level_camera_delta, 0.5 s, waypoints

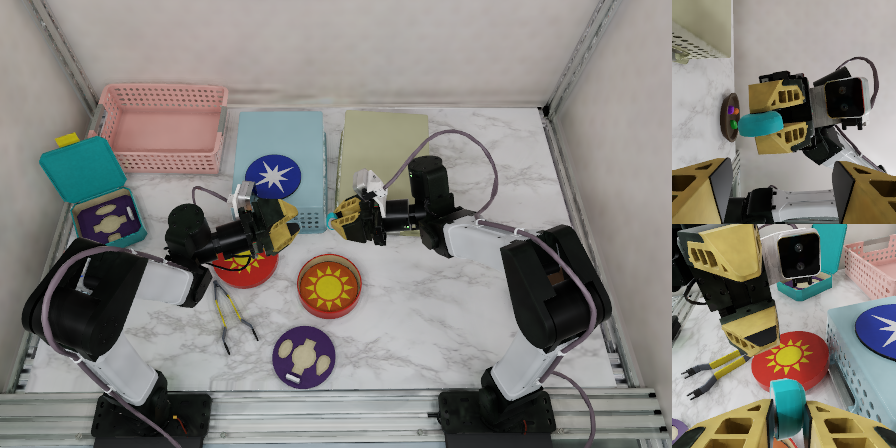R 13 800 483, -97 25 6, 9 15 98, 16. L -64 782 471, 94 0 34, 0 -100 0, 52. Camera 969, 1 86 51, 100 -1 0

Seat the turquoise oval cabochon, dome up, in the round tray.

R491485503516492508484 L502505503498501500499
